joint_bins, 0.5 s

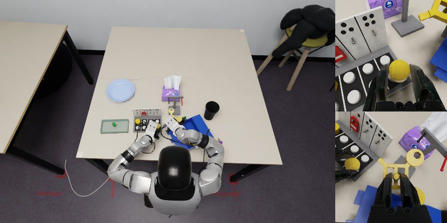R joints -67 -30 42 -17 70 65 -43, 353 15 140, 80 33 -50, 56 -71 42, 10. L joints -28 54 -29 -23 -60 33 21, 344 92 67, 82 -37 -45, -43 -90 -5, 29. Camera -117 40 1077, 48 0 -87, 2 -100 1

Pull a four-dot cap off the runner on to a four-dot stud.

129 129 127 128 127 129 128 0 61 113 111 200 126 168 88 0
